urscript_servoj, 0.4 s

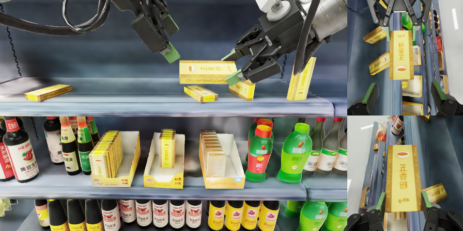R joints 3 -40 13 -147 65 128 -120, 411 -96 437, 34 73 -60, 87 1 50, 57. L joints -44 -42 5 -144 -11 145 67, 369 27 494, 43 -56 -71, -86 -2 -50, 86. Camera -74 27 520, 93 1 -37, 1 -100 0
servoj([0.0572, -0.7045, 0.2271, -2.5712, 1.1339, 2.2400, -2.0937]) # right
rq_move(85) # right
servoj([-0.7755, -0.7316, 0.0912, -2.5062, -0.1858, 2.5351, 1.1734]) # left
rq_move(0) # left

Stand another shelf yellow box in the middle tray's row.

servoj([0.0638, -0.7342, 0.2232, -2.6018, 1.1412, 2.2513, -2.0897]) # right
rq_move(128) # right
servoj([-0.7467, -0.7149, 0.0808, -2.5010, -0.1803, 2.5174, 1.2029]) # left
